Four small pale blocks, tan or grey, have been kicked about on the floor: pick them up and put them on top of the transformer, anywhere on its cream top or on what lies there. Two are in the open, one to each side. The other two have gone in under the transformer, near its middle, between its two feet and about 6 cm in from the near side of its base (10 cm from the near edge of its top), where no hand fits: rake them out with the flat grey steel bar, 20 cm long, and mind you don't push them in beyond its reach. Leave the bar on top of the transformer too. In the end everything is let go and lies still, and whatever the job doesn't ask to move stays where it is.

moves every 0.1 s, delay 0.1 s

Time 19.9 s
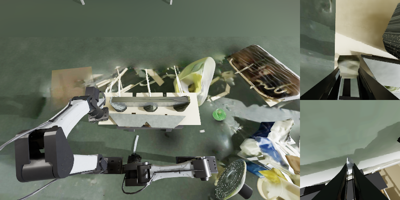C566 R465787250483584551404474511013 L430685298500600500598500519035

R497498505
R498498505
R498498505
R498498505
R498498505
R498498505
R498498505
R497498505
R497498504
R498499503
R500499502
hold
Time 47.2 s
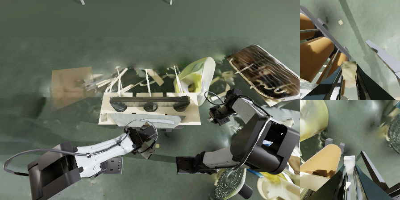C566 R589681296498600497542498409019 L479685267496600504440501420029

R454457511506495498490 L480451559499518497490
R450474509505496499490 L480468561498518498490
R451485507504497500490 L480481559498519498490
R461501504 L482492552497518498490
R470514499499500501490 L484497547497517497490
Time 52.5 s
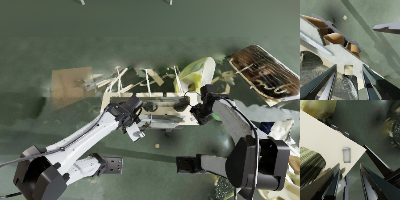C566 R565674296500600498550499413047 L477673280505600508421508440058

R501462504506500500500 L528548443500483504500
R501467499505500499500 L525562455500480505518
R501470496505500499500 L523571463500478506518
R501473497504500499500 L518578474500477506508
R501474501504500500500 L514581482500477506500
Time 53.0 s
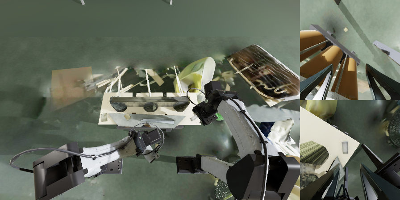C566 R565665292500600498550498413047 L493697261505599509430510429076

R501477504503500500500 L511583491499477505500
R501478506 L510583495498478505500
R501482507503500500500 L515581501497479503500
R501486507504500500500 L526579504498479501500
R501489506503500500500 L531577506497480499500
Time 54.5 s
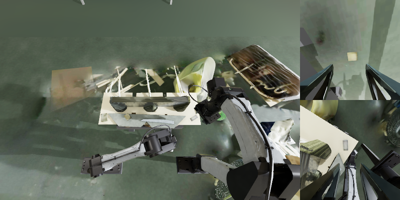C566 R565659293500600498550499413047 L521774265502600501480502402076

R500496502 L492516496498497503500
R501496502 L491512496498498503500
R500496501 L492511496498498502500
R500496502 L491511496499498502500
R500496502 L489512496499498503500
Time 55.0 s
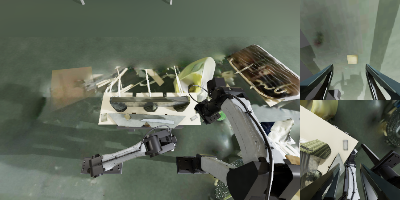C566 R565659293500600498550499413047 L522775265502600501481501402076

R500496502 L488512495499498503500
R500496502 L488512495499499503500
R500496502 L488512496499499503500
R500496501 L488512495499499503500
R500497500 L488512495499499503500
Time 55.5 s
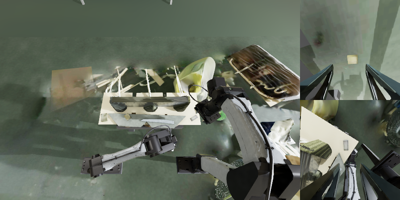C566 R565659293500600499550499413047 L522775265502600501482501402076

L488512495499499503500
L488512495499499503500
L488512495499499503500
L490510496499499503500
L496505498
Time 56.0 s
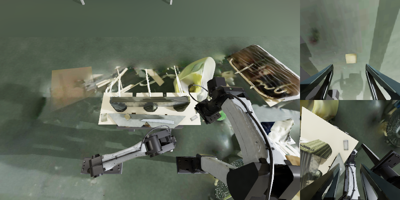C566 R565658293500600499550499413047 L519777265500600500482500402076

L502501500
L504499501
L503499501
L502500500
L502500500
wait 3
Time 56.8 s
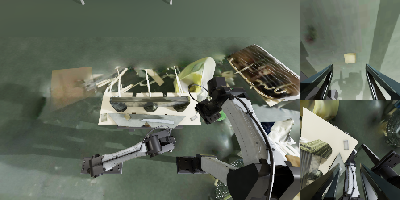C566 R565658293500600500550500413047 L519778264499600500483500402076

hold
hold
L498503500
L496505500
L495506499
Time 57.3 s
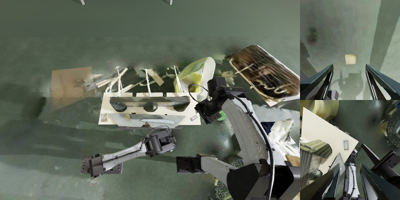C566 R565658293500600500550500413047 L519778264499600500483500401076

L495507499500499501500
L496507500
L498507501
L499507502
L500507502
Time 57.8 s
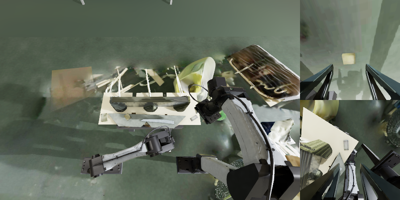C566 R565658293500600500550500413047 L517781264497600499483499401076

L500506503
L500507503
L502508503
L502507504
L502507504501499498500
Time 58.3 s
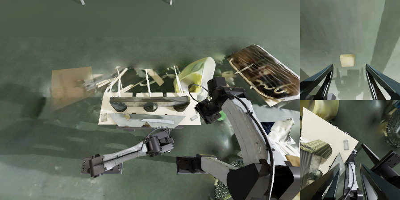C566 R565658293500600500550500413047 L515785263497600499483499401076

L503507504
L503507504
L503507504
L503508504
L503507504
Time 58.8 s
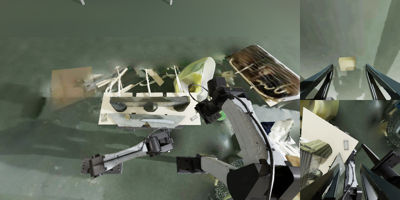C566 R565658293500600500550500413047 L516788263497600499484499401076

L502507504
L501507503
L501506503
L498506503500499500500
L500500500
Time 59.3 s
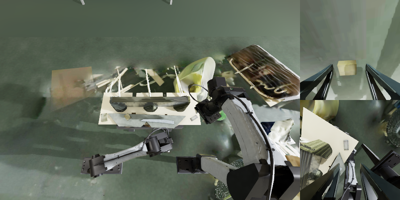C566 R565658293500600500550500413047 L516790263497600499484499401076

hold
hold
hold
L499500500500500500460
L499500500500500500460
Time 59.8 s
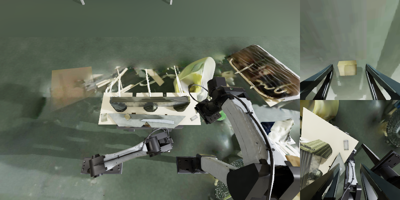C566 R565658293500600500550500413047 L516790263497600499484499401055

L499500500500500500460
L499500500500500500464
L499500500500500500466
L499500500500500500466
L499500500500500500466
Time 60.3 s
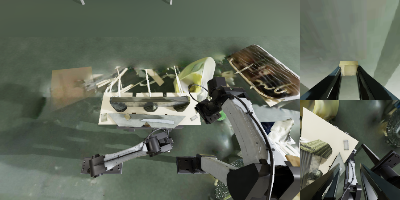C566 R565658293500600500550500413047 L516790263497600499484499401035

L507486502501500498490
L514472505501500497490
L508445503502499497490
L511421504504497495490
L510407506506495493490
L506408506507493492490
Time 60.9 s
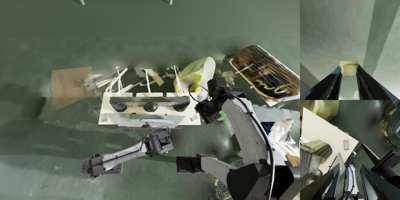C566 R565658293500600500550500413047 L510772261496600499487498401035

L493412504507492495490
L483417502507491497490
L484416503507491497490
L484415503508490497490
L486414505507490497490
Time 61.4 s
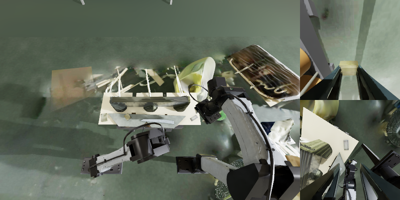C566 R565658293500600500550500413047 L501739260498600503498503400035

L486415506507491497490
L487416508506491497490
L487416510506491496490
L486417516505491495490
L485418521505491495490
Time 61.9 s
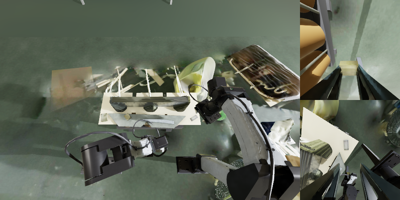C566 R565658293500600500550500413047 L492704259496600504509505401035

L484421530504491495490
L490421538504492494490
L492432552503493494490
L491444560502495495490
L489463564500497497490
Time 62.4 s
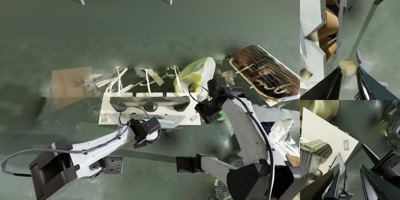C566 R565658293500600500550500413047 L483679272495600503526505404035

L489476562499499497490
L490490554498501498490
L491496548497501498490
L497507530498503498490
L500517516500504498490
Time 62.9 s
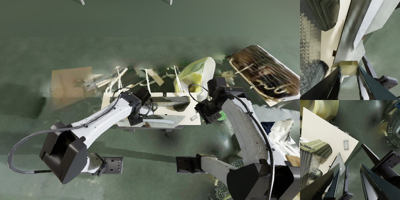C566 R565658293500600500550500413047 L477675297496600499536501407035

L503519505500505498490
L501519498499504499490
L499513496498503500490
L499505497
hold
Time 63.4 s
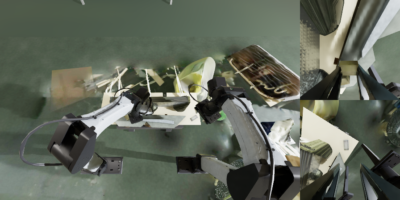C566 R565658293500600500550500413048 L478681298497600499534500406035

hold
hold
L500500499500502499530
L499500499500501499530
L499499499500501500525
hold
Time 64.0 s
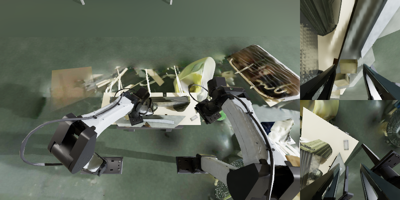C566 R565658293500600500550500413048 L478681298497600499533500405064

hold
hold
L500483501502500499500
L500467502503500498500
L489452501505495497500
L480441506508490494500
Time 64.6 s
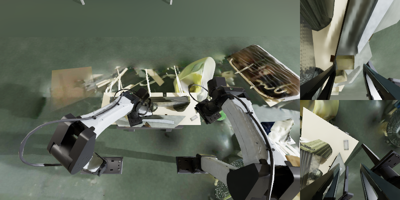C566 R565658293500600500550500413048 L476677295495600496533498406064

L470449505508486495500
L467463503507484496500
L471475501505486497500
L470482497503486498500
L470487494501488498500
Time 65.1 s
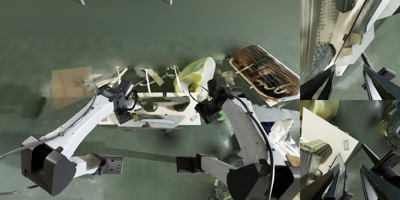C566 R565658293500600500550500413048 L463663297500600503550502413064

L473489493500489499500
L484491495501493499500
L487493495501494499500
L487494495500495499500
L486493495500494499500
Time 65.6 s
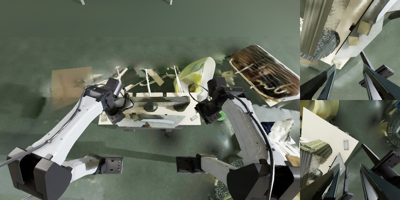C566 R565658293500600500550500413048 L454662296500600502560501420064

L488493495500495499500
L490494495501496499500
L494494496
L493493496500498499500
L491490495499497500500
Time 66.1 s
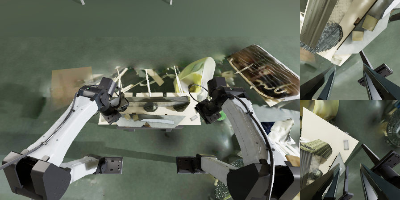C566 R565658293500600500550500413048 L450661295500600501564500423064

L493490497
L497490501
L499490503
L499490503503500499500
L500490503503500499500
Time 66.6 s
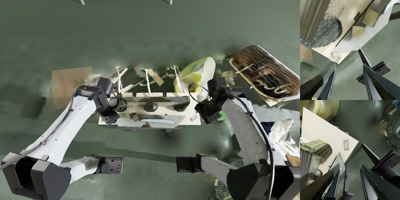C566 R565658293500600500550500413048 L449661294500600498566499425064

L500490503
L501490503503500499500
L501490503503500499500
L501490503503499499500
L501490503503499499500
L501490503503500499500
L501490503503500499500
L501490503503499499500
L501490503503500499500
L501490503503500499500
L501490503503499499500
L501490503503500499500
L501490503503500499500
L501490503503499499500
L501490503503499499500
L501491503503500499500
L501490503503500499500
L501490503503500499500
L501490503503500499500
L501491503503499499500
L501490503503499499500
L501491504503500499500
L501491504503500499500
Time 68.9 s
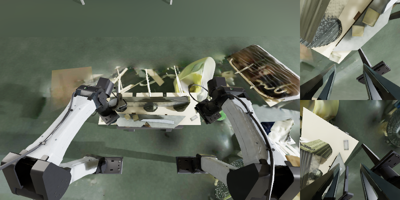C566 R565658293500600500550500413048 L448661294500600497566498425064

L500492503503499499500
L500492503503499499500
L500492503503500499500
L501492503
L501492503
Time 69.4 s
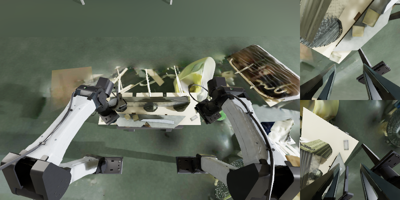C566 R565658293500600500550500413048 L448661294500600498566498425064

L501492503503500499500
L501492503
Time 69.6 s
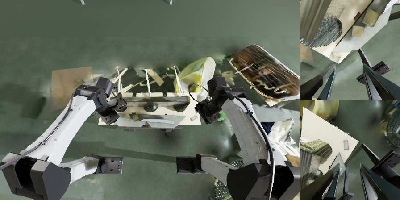C566 R565658293500600500550500413048 L448661294500600498566498425064

done
